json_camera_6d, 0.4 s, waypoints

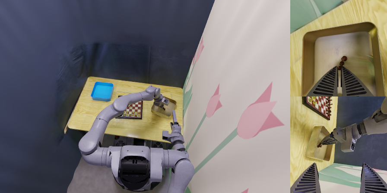R 209 160 1242, 0 -60 80, 1 -80 -60, 119. L 157 90 1510, 27 39 88, -45 86 -24, 8. Camera 1333, 3 -55 -83
{"right": {"position": [0.209, 0.160, 1.242], "rotation": [-1.000, -0.010, -0.010, 0.014, -0.801, -0.598], "gripper": 0.119}, "left": {"position": [0.157, 0.090, 1.510], "rotation": [0.850, 0.334, -0.407, -0.453, 0.858, -0.242], "gripper": 0.008}}

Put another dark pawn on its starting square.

{"right": {"position": [0.209, 0.160, 1.242], "rotation": [-1.000, -0.010, -0.010, 0.014, -0.801, -0.598], "gripper": 0.119}, "left": {"position": [0.158, 0.067, 1.476], "rotation": [0.851, 0.330, -0.408, -0.451, 0.858, -0.245], "gripper": 0.001}}
